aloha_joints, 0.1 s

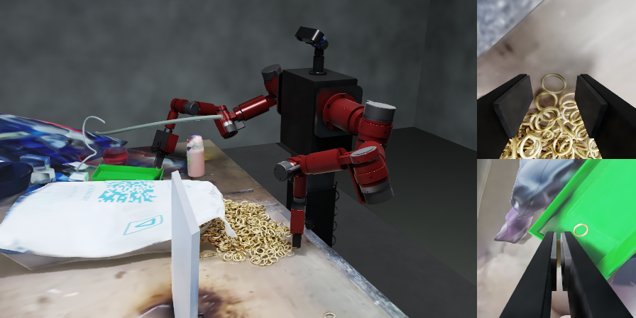R joints 159 -84 43 54 46 -80 -157, 603 -313 100, 39 21 -89, 21 -97 -14, 4. L joints -9 35 30 -118 97 -67 -34, 266 396 32, 1 0 -100, 50 87 0, 44. Camera 942 1678 847, -32 -88 -34, -94 34 0
[-0.151, 0.611, 0.530, -2.068, 1.699, -1.169, -0.587, 0.56, 2.774, -1.464, 0.743, 0.949, 0.796, -1.395, -2.739, 0.05]

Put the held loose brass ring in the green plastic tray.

[-0.143, 0.611, 0.534, -2.071, 1.706, -1.167, -0.592, 0.56, 2.782, -1.486, 0.720, 0.837, 0.792, -1.318, -2.784, 0.00]
